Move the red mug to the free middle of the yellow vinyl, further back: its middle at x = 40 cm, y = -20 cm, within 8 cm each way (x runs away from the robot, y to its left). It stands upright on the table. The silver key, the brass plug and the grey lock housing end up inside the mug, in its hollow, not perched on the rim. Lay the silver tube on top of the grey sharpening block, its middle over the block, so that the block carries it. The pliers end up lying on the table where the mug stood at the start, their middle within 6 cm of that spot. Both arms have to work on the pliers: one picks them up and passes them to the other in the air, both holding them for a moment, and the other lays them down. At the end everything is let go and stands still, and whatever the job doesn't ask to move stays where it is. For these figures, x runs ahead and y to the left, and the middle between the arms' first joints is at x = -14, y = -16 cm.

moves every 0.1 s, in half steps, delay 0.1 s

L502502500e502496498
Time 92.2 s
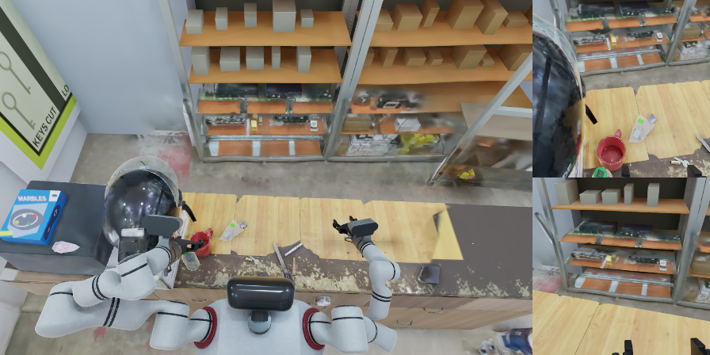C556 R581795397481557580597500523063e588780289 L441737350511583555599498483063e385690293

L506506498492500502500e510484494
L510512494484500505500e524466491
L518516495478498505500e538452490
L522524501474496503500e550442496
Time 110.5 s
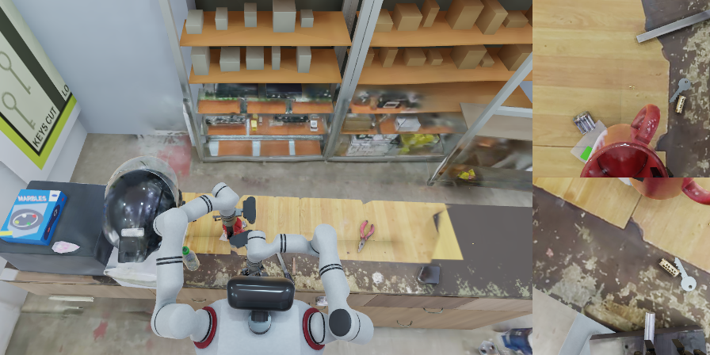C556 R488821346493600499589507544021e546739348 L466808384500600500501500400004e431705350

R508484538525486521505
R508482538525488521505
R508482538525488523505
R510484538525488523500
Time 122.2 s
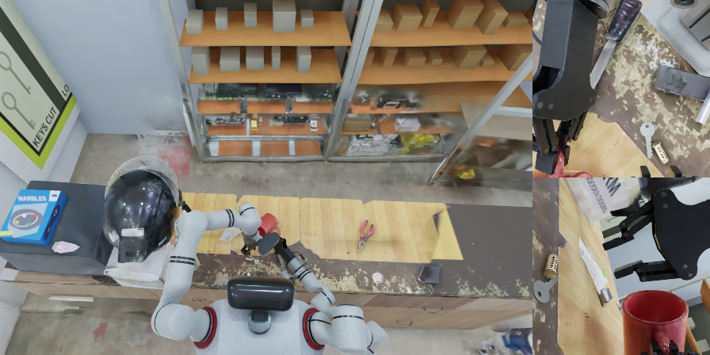C556 R507816388441511580521406528010e582783282 L487821371499600500428499430024e444713352

L506504498
hold
hold
hold
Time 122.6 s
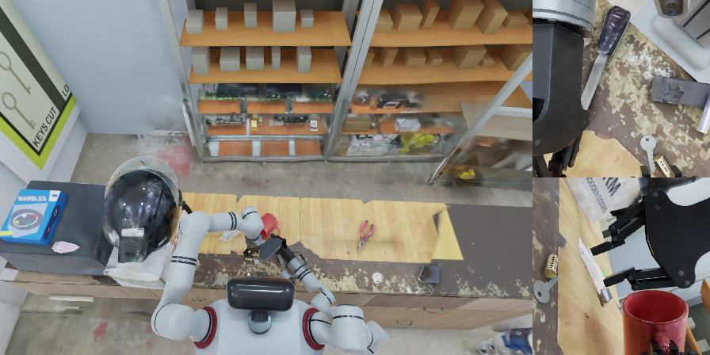C556 R507816388441511580521406528010e582783282 L489823369500600500425500434024e446714352

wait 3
L504508498
L506514494
L508518490
L508520490
L508520490
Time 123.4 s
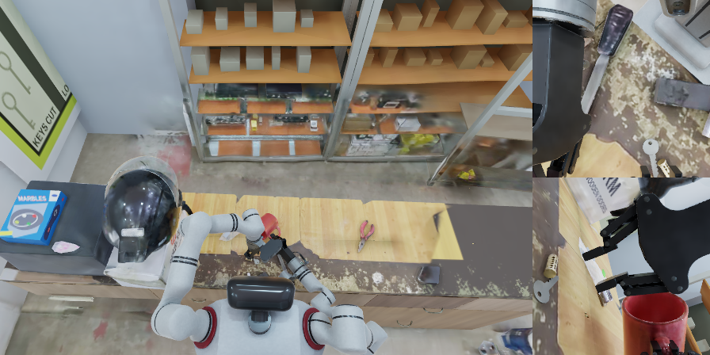C556 R507816388441511580521406528010e582783282 L490825369500600500425501434024e447715352

L506520490
L506518492500500500505
L506518492500500500505
L504512492
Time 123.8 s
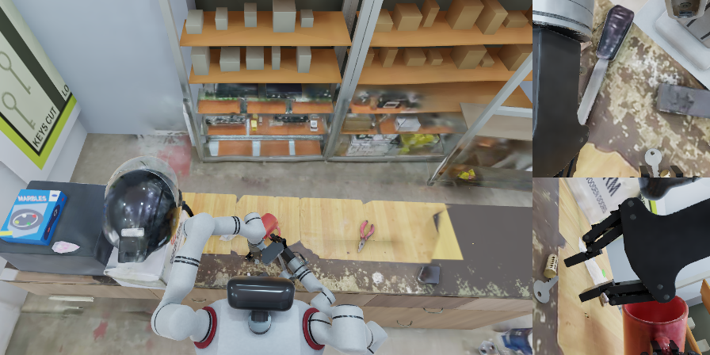C556 R507816388441511580521406528010e582783282 L491829367500600501425501434027e449717352

L502512492
L504514494
L504514494
L502508496
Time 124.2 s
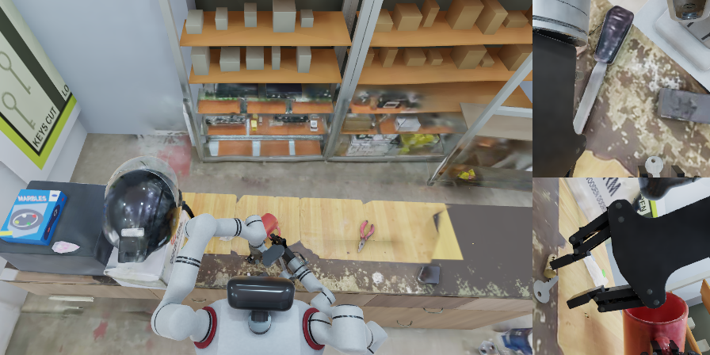C556 R507816388441511580521406528010e582783282 L492831366500600501425501434028e450718352

L500508496
L502510496
L502512496
L502510498
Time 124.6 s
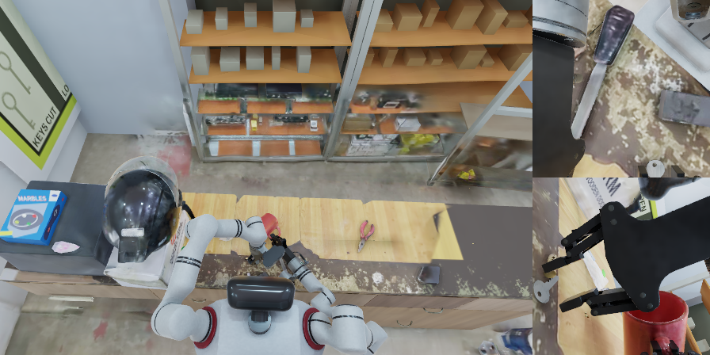C556 R507816388441511580521406528010e582783282 L493832366500600501425501434028e450719352

L500508498
L500508498
L500510498
L500510498
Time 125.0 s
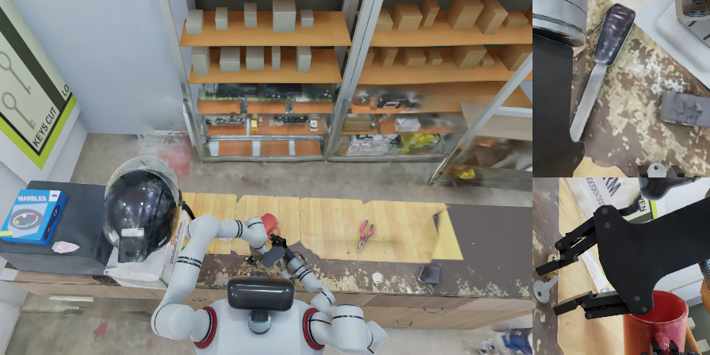C556 R507816388441511580521406528010e582783282 L493834366500600501425501434028e451720352

L500510498
L500510498
L500510498
L500510498
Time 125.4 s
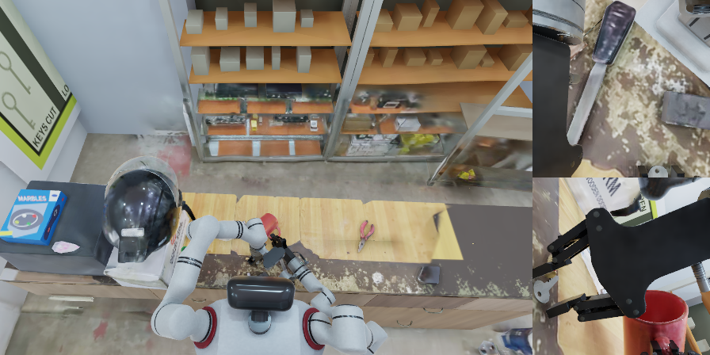C556 R507816388441511580521406528010e582783282 L493835365500600501425501434028e451721352

L500510498
L500510498
L498506500
hold
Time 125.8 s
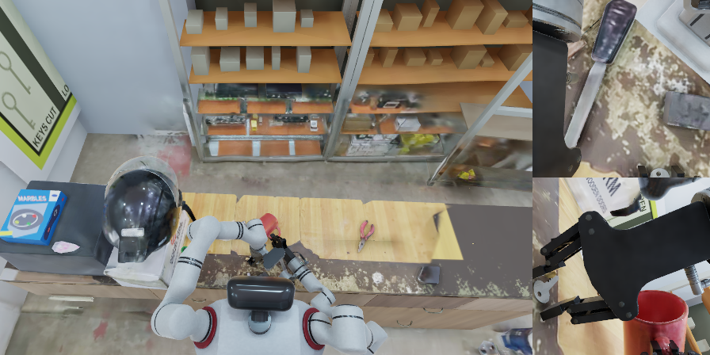C556 R507816388441511580521406528010e582783282 L493837365500600501425501434028e451722352

hold
hold
hold
L500504500
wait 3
